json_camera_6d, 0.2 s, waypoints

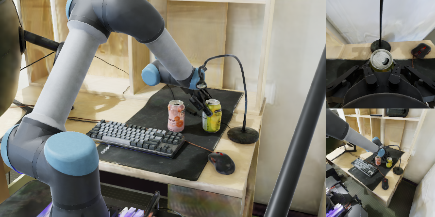R 187 5 1435, 64 76 4, -39 36 -85, 59. Camera 660, 0 -92 -39
{"arm": {"position": [0.187, 0.005, 1.435], "rotation": [0.661, -0.532, -0.529, -0.385, 0.364, -0.848], "gripper": 0.059}}

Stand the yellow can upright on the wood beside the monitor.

{"arm": {"position": [0.186, -0.015, 1.426], "rotation": [0.662, -0.530, -0.530, -0.389, 0.361, -0.848], "gripper": 0.019}}
